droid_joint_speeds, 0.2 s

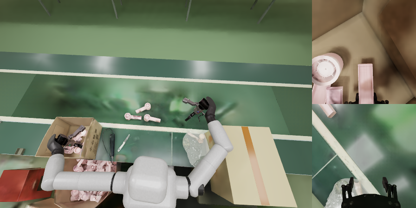R joints 90 43 -105 -55 38 48 73, 505 -305 136, -7 28 -96, 73 -64 -24, 71. L joints -58 93 94 -63 -40 18 -62, 231 636 44, 4 -17 -98, -50 -86 13, 33. Camera 72 -28 1256, 44 2 -90, 5 -100 0

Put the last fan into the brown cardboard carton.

[0.00, 0.00, 0.00, 0.00, 0.00, 0.00, 0.00, 0.00, 0.00, -0.03, -0.01, 0.05, 0.01, 0.00, -0.06, 0.26]
